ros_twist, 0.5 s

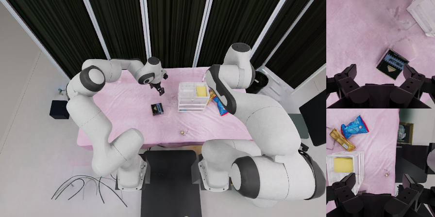R 327 -259 481, -3 -2 -100, -100 -1 3, 85. L 533 112 191, 0 1 -100, -68 -73 0, 85. Camera -193 35 1323, 45 2 -89, 1 -100 -2

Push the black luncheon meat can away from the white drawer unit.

right_twist: {linear: {x: 0.081, y: 0.006, z: -0.038}, angular: {x: 0.01, y: 0.00, z: 0.38}}
right_gripper: {position: 0.030}
left_twist: {linear: {x: 0.000, y: -0.048, z: -0.126}, angular: {x: 0.00, y: 0.00, z: 0.25}}
left_gripper: {position: 0.044}
